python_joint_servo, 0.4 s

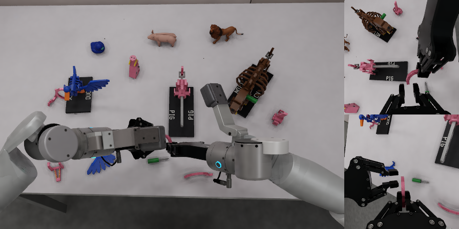R joints 50 41 -59 -120 133 28 -54, 381 -2 168, 36 63 -69, 27 -78 -56, 5. L joints -42 56 46 -116 -22 39 -45, 406 32 164, 30 -65 -70, -94 -9 -32, 17. Camera 156 -5 848, 41 0 -91, -3 -100 -1
right.servo_j([0.866, 0.715, -1.037, -2.102, 2.318, 0.492, -0.943])
right.gripper.move(0.005)
left.servo_j([-0.725, 0.976, 0.809, -2.026, -0.383, 0.679, -0.788])
left.gripper.move(0.017)

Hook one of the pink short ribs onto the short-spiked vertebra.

right.gripper.move(0.000)
left.servo_j([-0.727, 0.943, 0.831, -2.005, -0.363, 0.677, -0.774])
left.gripper.move(0.016)
